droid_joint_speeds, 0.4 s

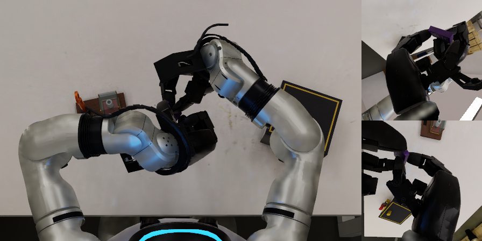R joints -77 -33 69 22 27 37 54, 289 -2 141, -76 25 -60, 61 58 -54, 7, tips 7 79 127, 5 95 124, -40 44 61. L joints -73 35 -61 -23 58 -56 -40, 278 1 146, 92 20 -33, 18 55 82, 51, tips -5 -55 133, -6 -114 135, -41 -42 56. Camera 0 -15 874, 34 0 -94, -2 -100 -1

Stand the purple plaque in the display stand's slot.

[0.00, 0.00, 0.00, 0.00, 0.00, 0.00, 0.00, 1.00, 0.000, 0.000, 0.000, 0.000, 0.000, 0.000, 0.000, 0.000, 0.000, -0.07, -0.04, -0.02, -0.26, -0.38, 0.24, -0.42, 0.37, 0.000, 0.000, 0.000, -0.001, -0.002, 0.000, 0.000, 0.000, 0.000]
